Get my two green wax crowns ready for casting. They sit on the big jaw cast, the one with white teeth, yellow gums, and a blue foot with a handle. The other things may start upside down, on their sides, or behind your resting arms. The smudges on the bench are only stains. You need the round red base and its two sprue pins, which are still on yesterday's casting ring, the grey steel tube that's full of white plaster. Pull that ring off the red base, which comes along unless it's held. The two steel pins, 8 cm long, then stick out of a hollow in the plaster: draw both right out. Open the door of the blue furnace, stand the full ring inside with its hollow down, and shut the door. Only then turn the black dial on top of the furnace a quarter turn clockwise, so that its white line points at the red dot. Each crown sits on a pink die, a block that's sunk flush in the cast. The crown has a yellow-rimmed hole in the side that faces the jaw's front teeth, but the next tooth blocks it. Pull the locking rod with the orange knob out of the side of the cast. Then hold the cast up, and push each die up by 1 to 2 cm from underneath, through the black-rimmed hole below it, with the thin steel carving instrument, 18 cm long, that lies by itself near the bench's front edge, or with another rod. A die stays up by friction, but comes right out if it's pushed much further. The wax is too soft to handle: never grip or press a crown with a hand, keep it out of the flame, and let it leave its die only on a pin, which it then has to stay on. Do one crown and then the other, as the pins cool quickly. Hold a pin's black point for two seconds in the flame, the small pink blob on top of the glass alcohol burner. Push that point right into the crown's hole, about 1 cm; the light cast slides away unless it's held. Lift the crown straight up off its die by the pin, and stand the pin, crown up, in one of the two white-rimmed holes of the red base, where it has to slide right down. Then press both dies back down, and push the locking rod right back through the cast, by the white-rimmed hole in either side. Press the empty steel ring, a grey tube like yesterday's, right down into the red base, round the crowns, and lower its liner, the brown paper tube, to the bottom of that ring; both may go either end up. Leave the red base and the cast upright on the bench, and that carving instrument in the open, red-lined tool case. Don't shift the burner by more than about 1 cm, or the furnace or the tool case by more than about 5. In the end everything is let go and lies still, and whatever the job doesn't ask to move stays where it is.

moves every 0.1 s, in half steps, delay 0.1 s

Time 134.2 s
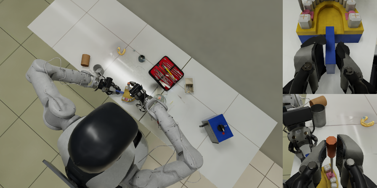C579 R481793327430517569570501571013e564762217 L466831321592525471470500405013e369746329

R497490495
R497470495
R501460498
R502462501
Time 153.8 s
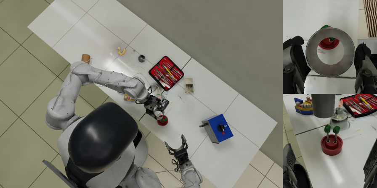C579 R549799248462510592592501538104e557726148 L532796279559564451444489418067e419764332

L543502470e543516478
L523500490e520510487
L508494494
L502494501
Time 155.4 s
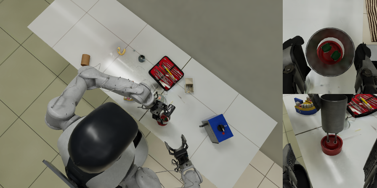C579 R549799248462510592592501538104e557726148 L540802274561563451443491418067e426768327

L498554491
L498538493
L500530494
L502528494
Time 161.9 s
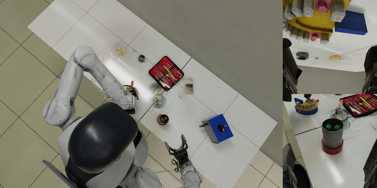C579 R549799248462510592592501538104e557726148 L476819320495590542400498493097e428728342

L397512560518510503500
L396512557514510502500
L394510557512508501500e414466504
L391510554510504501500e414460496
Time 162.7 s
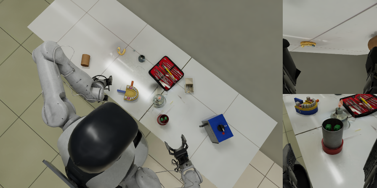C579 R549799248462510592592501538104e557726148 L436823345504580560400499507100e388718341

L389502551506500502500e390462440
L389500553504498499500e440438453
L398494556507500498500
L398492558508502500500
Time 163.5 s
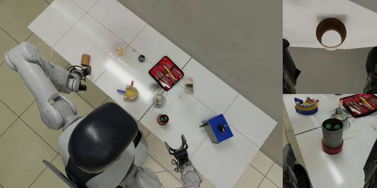C579 R549799248462510592592501538104e557726148 L402824362506576565400500509100e374702332

hold
hold
hold
L502512515500500500495
L505526528500500500495
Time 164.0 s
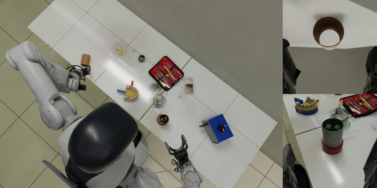C579 R549799248462510592592501538104e557726148 L401824362506576565400500509100e376701333

L507534535500498500490
L507536537500498500490
L504530530500500500490
L500526523500500500493
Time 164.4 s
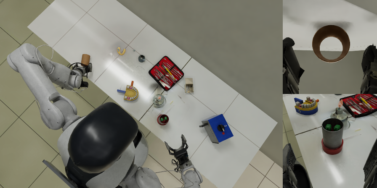C579 R549799248462510592592501538104e557726148 L403830369506576565400500509089e372708333

L499514512500500500490
L497504503500498500490e507502506
L500500500500500500490e509498505
L502500501502502501490
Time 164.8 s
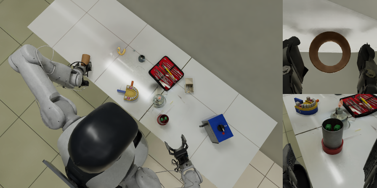C579 R549799248462510592592501538104e557726148 L403833371506576565400500508075e372711333

L500500500500500500490
L498500499500500500490
L500500500500500500490
L502500501500500500490
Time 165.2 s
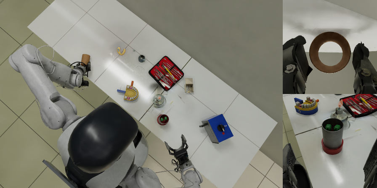C579 R549799248462510592592501538104e557726148 L403833371506576565400500509063e372711333

L500500500500500500490
L498500499499500502490
L498500499499500502495
L500500500500500500495
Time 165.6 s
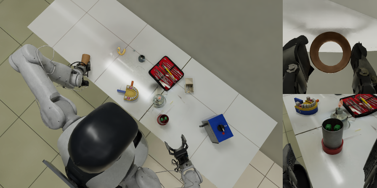C579 R549799248462510592592501538104e557726148 L403833371506576565400500509058e372711333

L500500500500500500495
L500500500500500500505
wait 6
L500486500
L500470500
L501466502
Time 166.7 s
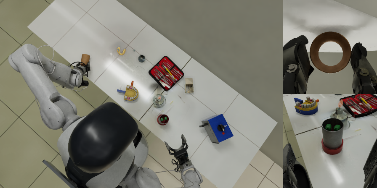C579 R549799248462510592592501538104e557726148 L402832371505576565400499509058e372710333

L501470504
L501482502
L501492502
hold
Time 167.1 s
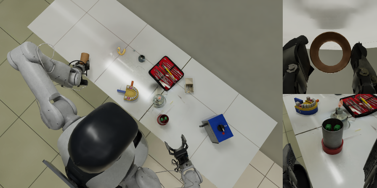C579 R549799248462510592592501538104e557726148 L403827371506576565400500509058e375703333

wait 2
L520486487489492501500
L541474470479486501500
L580462455476486498500
L595460445471484499500
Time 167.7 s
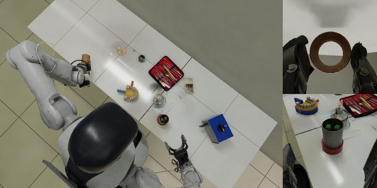C579 R549799248462510592592501538104e557726148 L405825368501581559400499503058e377700333

L607460439470486494500e528474503
L607460439473486493500e537478508
L604464437472486495500
L604470435470486494500
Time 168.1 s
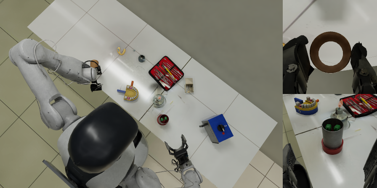C579 R549799248462510592592501538104e557726148 L426817353494593536401499487058e383694333

L602472434469484492500
L602472436470484490500
L599472437470482490500e568478508
L599474437470480490500e569480506
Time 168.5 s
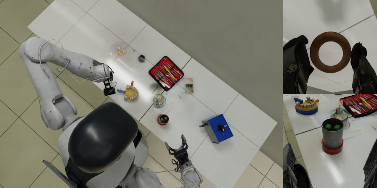C579 R549799248462510592592501538104e557726148 L444811340496599516403500475058e391693335

L599474439472480490500
L600476435470480488500
L600476435469478485500
L598478435469476485500
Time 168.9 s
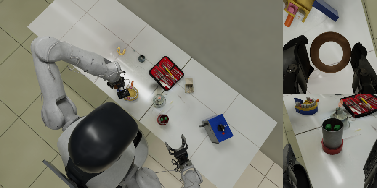C579 R549799248462510592592501538104e557726148 L467805324504599489410499457058e405690336

L597478437471476486500
L596476434471478484500e530526512
L598476435472478482500e525532515
L597476433472476482500
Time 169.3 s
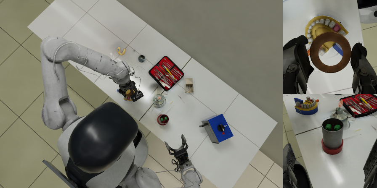C579 R549799248462510592592501538104e557726148 L487800311519593470419498441058e413693338

L597474433474476483500
L596472434476478483500
L596472434476478481500e532540511
L597472433478478482500e532546511
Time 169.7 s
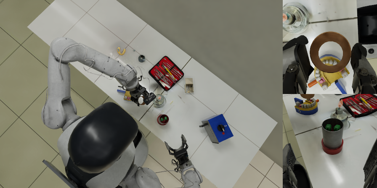C579 R549799248462510592592501538104e557726148 L507794298537583459431495428057e420697339

L595472432478480482500
L595470430478480480500
L592472435482480481500
L587472438484482481500
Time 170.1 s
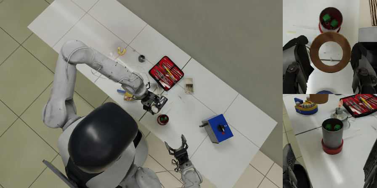C579 R549799248462510592592501538104e557726148 L527788285556570455443493418057e428705340

L565480451486486484500e531548500
L545488464489490487500e518548503
L521496483493494494500
L506498491
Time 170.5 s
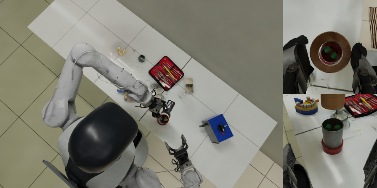C579 R549799248462510592592501538104e557726148 L539784276567560456450492414057e435712340

hold
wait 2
L501516496
L502534492
L501548490
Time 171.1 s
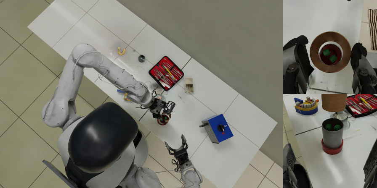C579 R549799248462510592592501538104e557726148 L540786276567559456451492413057e436714339

L500548492
L499530496
L499522496502500501500
L501522496
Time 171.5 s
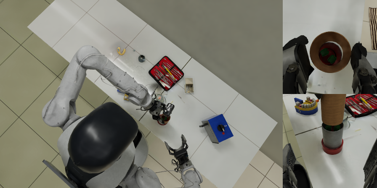C579 R549799248462510592592501538104e557726148 L540793274567560456451492413057e438718339

L499522498
L499518502
L499512504e495516503
L496510507e493514504
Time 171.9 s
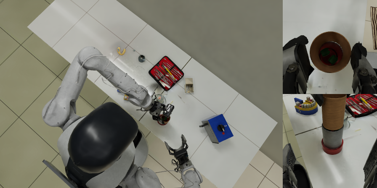C579 R549799248462510592592501538104e557726148 L540797274567560456450493413057e440720338

L498506506501500502500
L499506502506500502500
L501508498510500503500
L501510496512500503500
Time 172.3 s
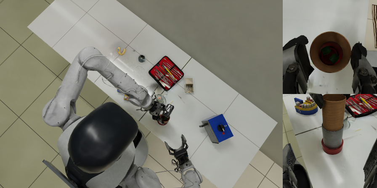C579 R549799248462510592592501538104e557726148 L540798274567562458451494413057e440721338

L501510496512500501500
L499512496510500501500
L499508498506500502500
hold
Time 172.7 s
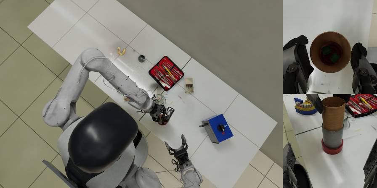C579 R549799248462510592592501538104e557726148 L540801273566565463451499413057e443720337

hold
hold
L500512500
L500526500
L500536500
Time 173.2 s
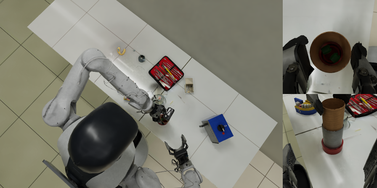C579 R549799248462510592592501538104e557726148 L540802273566565463451500413057e443720336

L498538499
L498536499
L500532500
L500526500
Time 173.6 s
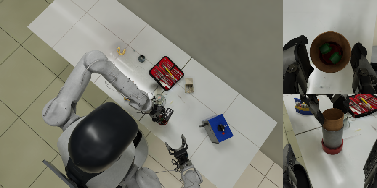C579 R549799248462510592592501538104e557726148 L540809273566566463451500413057e445724336

L498522499e498524501
L498512499498500499523e495518503
L500504500498500499523
L500500500498500499515
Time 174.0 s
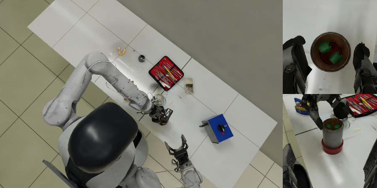C579 R549799248462510592592501538104e557726148 L540812273566565463451500413071e445727336

hold
hold
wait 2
L498480499
L498458501
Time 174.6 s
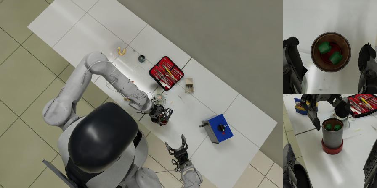C579 R549799248462510592592501538104e557726148 L540812273566565462451499413079e444727336

L482442512
L463442523
L465458522
L475470516
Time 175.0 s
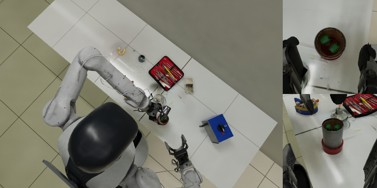C579 R549799248462510592592501538104e557726148 L535802276566565462451499413079e438721339

L488484507e479498509
L497494503e491506504
hold
hold
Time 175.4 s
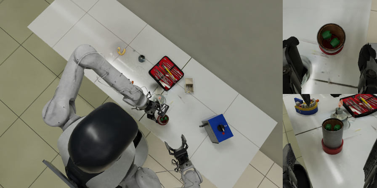C579 R549799248462510592592501538104e557726148 L533799278566565463451499413079e434720341

hold
hold
hold
hold
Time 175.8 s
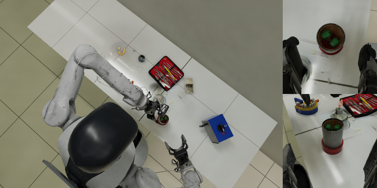C579 R549799248462510592592501538104e557726148 L533799278566565462451499413079e434720341

hold
hold
hold
hold
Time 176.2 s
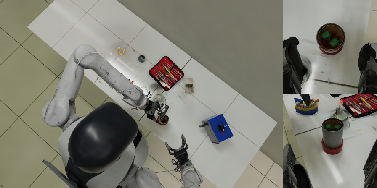C579 R549799248462510592592501538104e557726148 L533799277566565462451499413079e434720341

hold
hold
hold
hold
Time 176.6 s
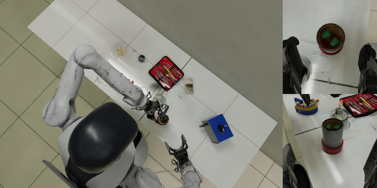C579 R549799248462510592592501538104e557726148 L533799277566565462451499413079e434720341

done
